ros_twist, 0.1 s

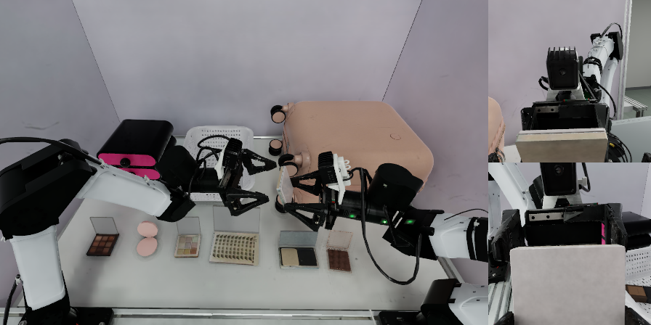R 186 -97 277, 23 97 0, 97 -23 -3, 69. L 194 -44 311, -23 -94 24, -97 24 -1, 91. Camera -166 0 682, 75 1 -67, 1 -100 0

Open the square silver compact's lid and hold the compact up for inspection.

right_twist: {linear: {x: 0.007, y: 0.021, z: -0.016}, angular: {x: 0.00, y: 0.00, z: 0.00}}
right_gripper: {position: 0.058}
left_twist: {linear: {x: 0.000, y: 0.000, z: 0.000}, angular: {x: 0.00, y: 0.00, z: 0.00}}
left_gripper: {position: 0.091}
